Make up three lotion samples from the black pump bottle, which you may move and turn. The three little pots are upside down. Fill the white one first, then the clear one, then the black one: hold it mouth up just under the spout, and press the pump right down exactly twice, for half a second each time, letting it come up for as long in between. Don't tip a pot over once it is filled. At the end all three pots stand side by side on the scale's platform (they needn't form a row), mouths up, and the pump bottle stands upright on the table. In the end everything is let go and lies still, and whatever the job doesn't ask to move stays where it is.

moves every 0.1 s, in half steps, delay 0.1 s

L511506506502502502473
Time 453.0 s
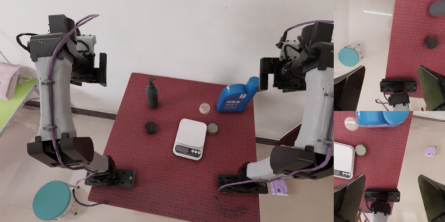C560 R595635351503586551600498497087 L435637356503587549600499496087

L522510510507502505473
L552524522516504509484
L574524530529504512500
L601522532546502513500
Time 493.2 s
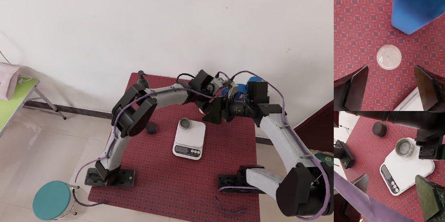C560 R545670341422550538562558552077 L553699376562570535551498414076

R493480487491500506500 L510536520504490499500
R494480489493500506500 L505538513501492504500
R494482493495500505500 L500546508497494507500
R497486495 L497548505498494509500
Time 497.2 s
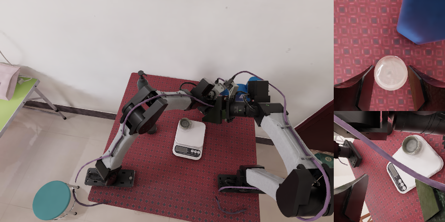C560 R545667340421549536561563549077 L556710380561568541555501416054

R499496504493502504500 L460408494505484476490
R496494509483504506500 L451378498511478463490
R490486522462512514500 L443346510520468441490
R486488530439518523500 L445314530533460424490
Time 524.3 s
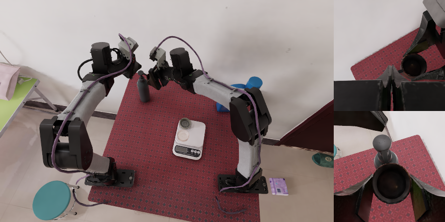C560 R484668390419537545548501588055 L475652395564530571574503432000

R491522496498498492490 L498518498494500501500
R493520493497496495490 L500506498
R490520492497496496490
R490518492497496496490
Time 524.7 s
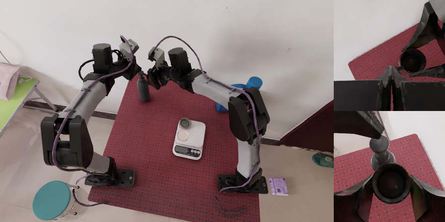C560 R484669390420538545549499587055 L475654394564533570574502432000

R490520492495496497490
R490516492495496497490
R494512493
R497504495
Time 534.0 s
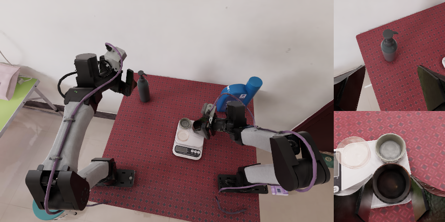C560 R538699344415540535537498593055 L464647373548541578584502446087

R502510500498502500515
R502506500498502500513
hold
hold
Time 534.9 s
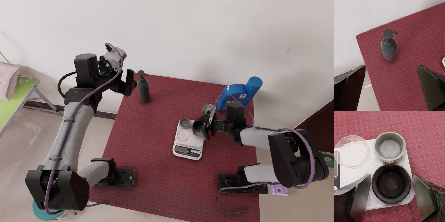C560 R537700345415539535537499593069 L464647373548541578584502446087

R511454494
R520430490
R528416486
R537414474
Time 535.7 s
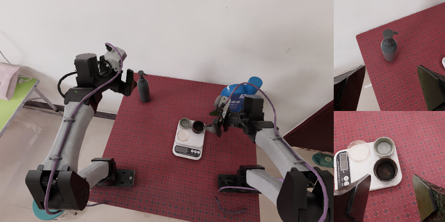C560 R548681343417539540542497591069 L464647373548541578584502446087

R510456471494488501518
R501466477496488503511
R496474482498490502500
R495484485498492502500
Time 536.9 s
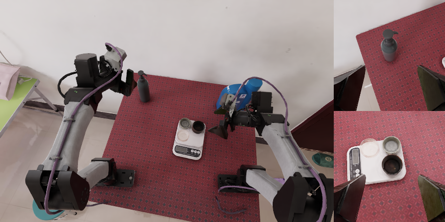C560 R550675339415541534537500593086 L464647373548541578584502446087

hold
hold
hold
hold
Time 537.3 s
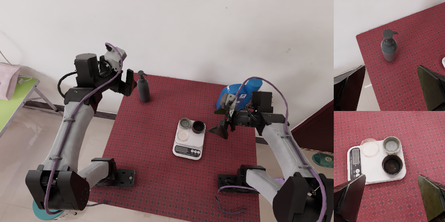C560 R550675339415540534537500593086 L464647373548541578584502446087

hold
hold
hold
hold
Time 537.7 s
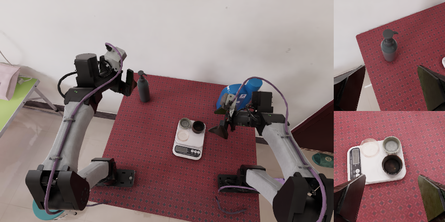C560 R550675339415540534537500593086 L464647373548541578584502446087

hold
hold
hold
hold
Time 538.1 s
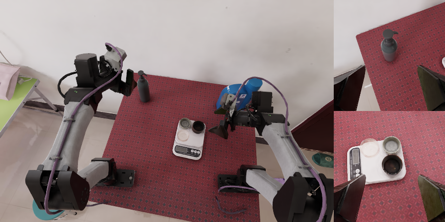C560 R550675339415540534537500593086 L464647373548541578584502446087

done
